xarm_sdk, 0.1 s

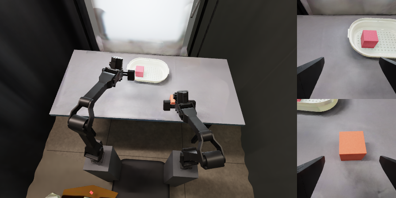R 338 -195 102, 70 5 -72, 7 -100 0, 86. L 468 162 201, 75 -1 -66, -1 -100 1, 86. Camera -189 -26 972, 53 1 -85, 6 -100 3
right.set_servo_cartesian([338.0, -195.5, 101.9, -179.9, -44.2, 3.8])
right.set_gripper_position(850)
left.set_servo_cartesian([467.8, 162.3, 201.1, 179.5, -48.7, -0.5])
left.set_gripper_position(848)

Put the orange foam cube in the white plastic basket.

right.set_servo_cartesian([346.8, -197.0, 94.9, -179.9, -44.1, 4.1])
left.set_servo_cartesian([467.9, 162.2, 201.2, 179.5, -48.7, -0.5])
left.set_gripper_position(850)
